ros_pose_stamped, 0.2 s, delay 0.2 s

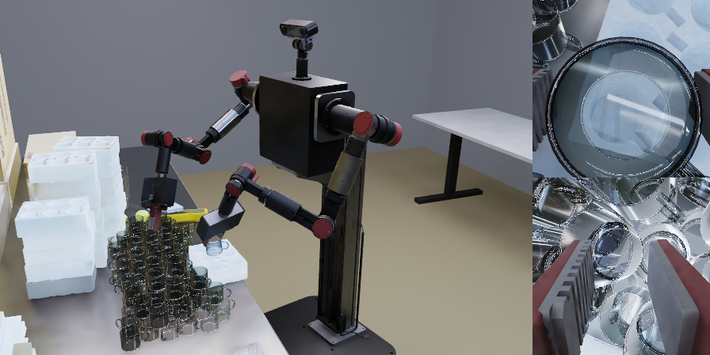R 589 -69 214, 36 32 -88, 18 -95 -27, 22. L 427 32 165, -4 -58 -81, -99 -10 12, 54. Base. Camera 1165 1460 964, -52 -78 -34, -83 55 0
right_pose: {position: {x: 0.5891, y: -0.0694, z: 0.2141}, orientation: {x: -0.967, y: -0.060, z: -0.195, w: 0.152}}
right_gripper: {position: 0.0216}
left_pose: {position: {x: 0.4270, y: 0.0317, z: 0.1653}, orientation: {x: 0.717, y: -0.626, z: 0.187, w: 0.245}}
left_gripper: {position: 0.0540}
base: {forward: 0.0000, left: 0.0000, turn_left: 0.000}

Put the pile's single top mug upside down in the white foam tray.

right_pose: {position: {x: 0.5950, y: -0.0650, z: 0.2055}, orientation: {x: -0.964, y: -0.103, z: -0.216, w: 0.115}}
right_gripper: {position: 0.0222}
left_pose: {position: {x: 0.4227, y: 0.0321, z: 0.1534}, orientation: {x: 0.713, y: -0.653, z: 0.161, w: 0.198}}
left_gripper: {position: 0.0432}
